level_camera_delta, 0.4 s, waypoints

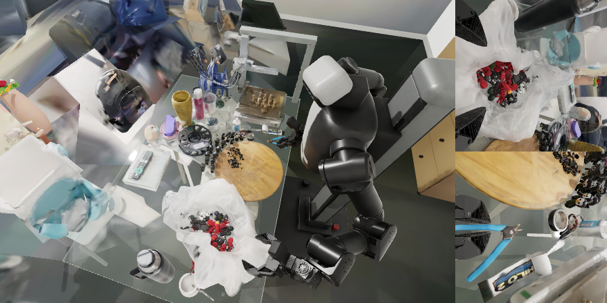R 304 1152 825, -54 79 29, 46 0 89, 11. L 76 950 195, -68 59 44, 55 0 84, 92. Camera 1172, 0 83 56, 100 0 0

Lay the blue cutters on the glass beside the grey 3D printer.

R499507500500500500489
